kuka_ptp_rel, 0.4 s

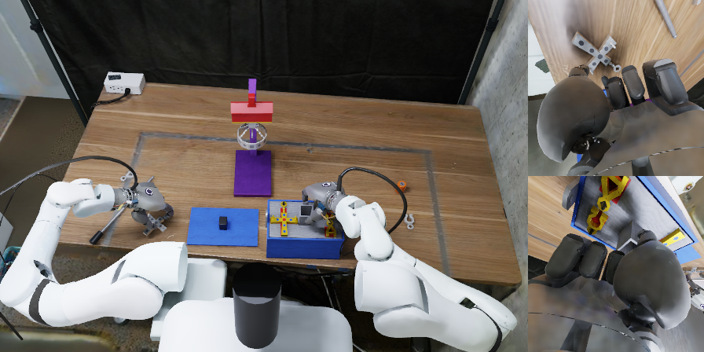R joints -64 -60 -25 -155 -49 -40 47, 371 -84 154, -2 35 -94, -100 -6 0, 37, tips 9 -137 240, 13 -188 243, 17 -136 140, 37 -141 133, 51 -143 120. L joints 77 63 -14 -91 58 -58 -2, 368 364 41, 1 0 -100, 82 -58 0, 31, tips -37 143 238, -36 182 239, -8 145 143, 13 145 141, 30 153 122. Camera -339 -14 1292, 59 5 -81, 9 -100 1

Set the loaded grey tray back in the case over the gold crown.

R: PTP_REL {A1 -1.00, A2 0.00, A3 -0.47, A4 1.27, A5 0.16, A6 0.78, A7 -2.08}
R: GRIP(0.0)
L: GRIP(29.3)
